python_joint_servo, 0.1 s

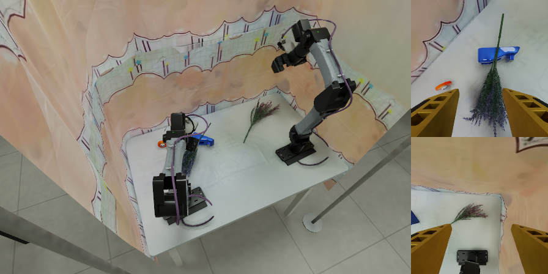R joints -12 77 98 -83 -5 -12, 276 -358 309, 48 -2 -87, 0 -100 2, 93. L joints -25 54 38 -39 7 24, 219 185 123, 45 -35 -82, -75 -65 -14, 65. Camera -385 393 983, 54 -27 -80, -45 -89 0
right.servo_j([-0.217, 1.339, 1.716, -1.446, -0.089, -0.201])
right.gripper.move(0.093)
left.servo_j([-0.442, 0.944, 0.660, -0.684, 0.123, 0.425])
left.gripper.move(0.065)

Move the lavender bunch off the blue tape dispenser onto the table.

left.servo_j([-0.488, 0.935, 0.612, -0.599, 0.151, 0.458])
left.gripper.move(0.058)
